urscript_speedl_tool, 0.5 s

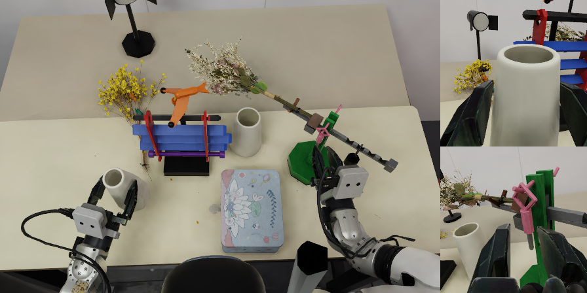R 201 675 339, -13 2 99, 98 18 12, 22. L -198 684 278, 25 -12 96, 97 -4 -26, 54. Camera 864, 0 89 46, 100 1 0

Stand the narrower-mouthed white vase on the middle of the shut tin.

speedl(in_tool([0.000, 0.000, 0.000, 0.00, 0.00, 0.00]), a=5) # right
rq_move(185) # right
speedl(in_tool([0.009, 0.100, 0.042, -0.47, 0.02, -0.03]), a=5) # left
rq_move(216) # left
